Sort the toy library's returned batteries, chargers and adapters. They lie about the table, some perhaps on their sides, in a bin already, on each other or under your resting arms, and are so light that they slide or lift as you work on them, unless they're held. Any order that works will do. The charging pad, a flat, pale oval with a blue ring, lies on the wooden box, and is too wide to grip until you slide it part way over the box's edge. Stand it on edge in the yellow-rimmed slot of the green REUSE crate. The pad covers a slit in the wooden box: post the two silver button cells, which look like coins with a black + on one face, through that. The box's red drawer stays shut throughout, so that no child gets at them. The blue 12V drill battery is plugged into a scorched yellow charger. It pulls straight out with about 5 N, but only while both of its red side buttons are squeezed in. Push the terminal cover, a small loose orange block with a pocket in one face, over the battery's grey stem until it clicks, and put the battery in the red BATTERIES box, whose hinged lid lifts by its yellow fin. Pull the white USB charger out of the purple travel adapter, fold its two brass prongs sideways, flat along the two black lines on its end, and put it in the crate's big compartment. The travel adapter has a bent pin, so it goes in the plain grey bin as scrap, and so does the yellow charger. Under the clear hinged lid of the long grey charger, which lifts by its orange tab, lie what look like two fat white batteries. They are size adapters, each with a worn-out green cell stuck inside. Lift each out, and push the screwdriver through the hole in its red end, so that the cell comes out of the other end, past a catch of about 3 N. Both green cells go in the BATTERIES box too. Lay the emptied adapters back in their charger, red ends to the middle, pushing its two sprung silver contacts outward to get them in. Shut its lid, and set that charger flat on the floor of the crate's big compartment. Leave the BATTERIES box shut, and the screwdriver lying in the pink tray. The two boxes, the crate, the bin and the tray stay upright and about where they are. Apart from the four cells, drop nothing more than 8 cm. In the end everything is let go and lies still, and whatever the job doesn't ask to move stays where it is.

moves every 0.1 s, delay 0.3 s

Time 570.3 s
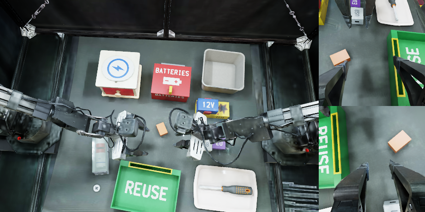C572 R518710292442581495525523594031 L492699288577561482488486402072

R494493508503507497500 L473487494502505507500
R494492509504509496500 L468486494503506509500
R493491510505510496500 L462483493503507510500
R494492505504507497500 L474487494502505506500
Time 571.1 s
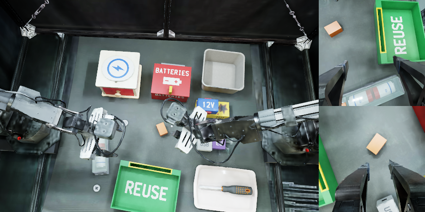C572 R519708300456588514549511586030 L471691285559578477480487403072

R494491505506507500500 L477483494503506507500
R494491507507509500500 L472482494504507508500
R494491507508510499500 L468481493505508509500
R494490508510511500500 L467480493506510511500
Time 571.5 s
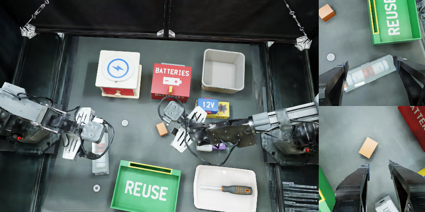C572 R519707303462589525559503581030 L460687284548585477474489404072

R494490509511513500500 L465480493507511512500
R494491506510510501500 L473483494505508509500
R494490508511511502500 L472483494506510510500
R494489510513513503500 L469482495508511512500
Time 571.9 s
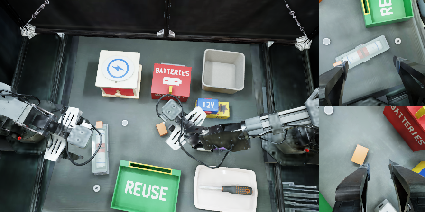C572 R519706306468587536568495573030 L450683282536591478467490406072

R494489512516515504500 L468481495509513513500
R494488511517514504500 L470483495510513513500
R493488511517513505500 L483488497506508509500
R494488510517513506500 L494493497503504504500
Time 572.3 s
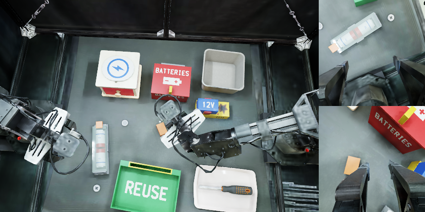C572 R519705310477580555581484557030 L437679281517597484455493411072

R494487510518513508500 L501495498
R494487510519513508500 L502497498
R495487510519512509500 L503497498
R495487509519511510500 L503497498
